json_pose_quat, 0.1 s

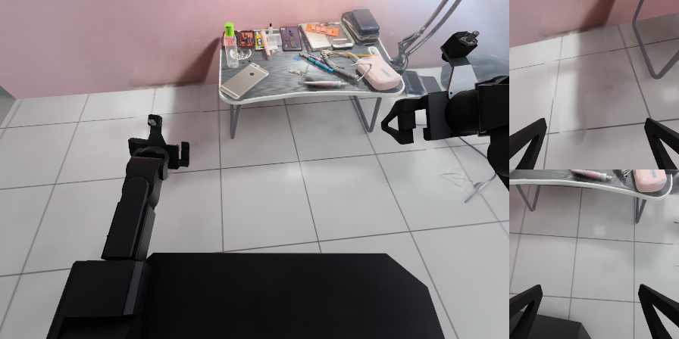R 497 -255 192, 57 10 -82, 18 -98 0, 99. L 602 285 -20, 82 12 -56, 3 -98 -17, 100. Base. Camera 218 25 503, 50 1 -87, 0 -100 -1
{"right": {"position": [0.497, -0.255, 0.192], "rotation": [0.027, -0.950, -0.085, -0.300], "gripper": 0.099}, "left": {"position": [0.602, 0.285, -0.020], "rotation": [0.083, -0.883, 0.028, -0.462], "gripper": 0.100}, "base": [0.000, 0.000, 0.000]}

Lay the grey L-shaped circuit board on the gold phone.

{"right": {"rotation": [0.028, -0.950, -0.085, -0.300]}, "left": {"gripper": 0.099}, "base": [0.009, 0.004, 0.000]}
